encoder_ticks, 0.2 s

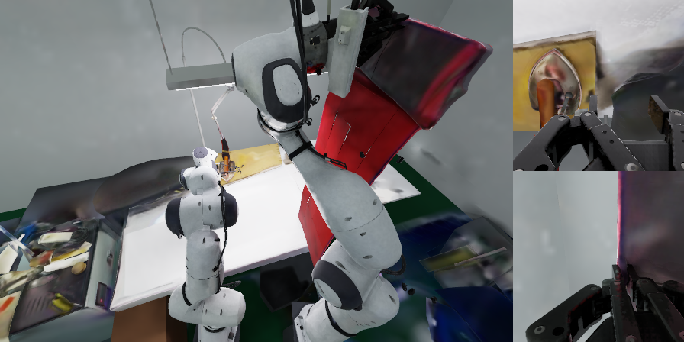R joints 36 0 7 -55 -116 76 -41, 389 -201 1823, 28 -94 20, 9 -18 -98, 9. L joints -4 23 18 -110 -11 158 1, 713 391 970, 42 14 -90, -30 95 0, 56. Camera -110 62 1908, 67 2 -74, 4 -100 2
2463,2044,2131,1417,731,2912,1579,9,2007,2315,2250,801,1918,3845,2058,56

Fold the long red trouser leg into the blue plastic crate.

2470,2042,2141,1423,708,2899,1561,0,2007,2315,2250,801,1918,3845,2058,55
